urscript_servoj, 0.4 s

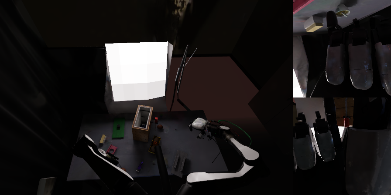R joints -49 -21 62 -55 42 1, 377 -311 201, -16 26 -95, -85 -53 -1, 54, tips 16 109 75, 17 31 81, 19 75 9, 38 72 0, 53 70 -9. L joints 73 -45 30 -104 -81 72, 239 383 51, 47 -19 -86, 37 93 -1, 84, tips 24 -129 71, 25 -20 76, 21 -77 4, 37 -74 -6, 52 -73 -17. Camera -126 69 1165, 67 -1 -74, 0 -100 1
servoj([-0.8594, -0.3632, 1.0781, -0.9683, 0.7276, 0.0168]) # right
rq_move(111) # right
set_thumb([0.016, 0.109, 0.075]) # right
set_index([0.017, 0.031, 0.081]) # right
set_middle([0.019, 0.075, 0.009]) # right
set_ring([0.038, 0.072, 0.000]) # right
set_little([0.053, 0.070, -0.009]) # right
servoj([1.2783, -0.7879, 0.5258, -1.8144, -1.4175, 1.2632]) # left
rq_move(27) # left
set_thumb([0.024, -0.129, 0.071]) # left
set_index([0.025, -0.020, 0.076]) # left
set_middle([0.021, -0.077, 0.004]) # left
set_ring([0.037, -0.074, -0.006]) # left
set_little([0.052, -0.073, -0.017]) # left

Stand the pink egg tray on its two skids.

servoj([-0.8586, -0.3632, 1.0781, -0.9700, 0.7276, 0.0185]) # right
rq_move(94) # right
servoj([1.2706, -0.9224, 0.6271, -1.8184, -1.4592, 1.2489]) # left
rq_move(10) # left
set_index([0.025, -0.021, 0.076]) # left
